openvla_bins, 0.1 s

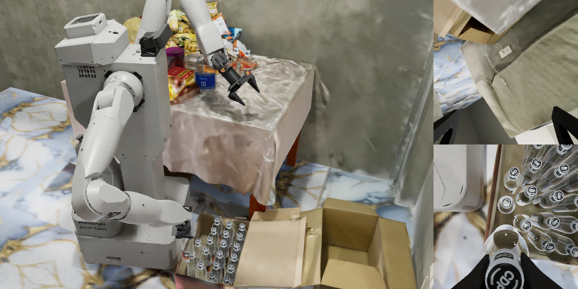R -132 398 1718, 4 53 85, 100 6 -8, 29. L 148 -208 1722, 67 74 2, 72 -67 18, 88. Camera 1678, 0 -83 -56

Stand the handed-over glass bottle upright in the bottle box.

127 137 134 129 128 129 0 128 128 128 128 127 128 254
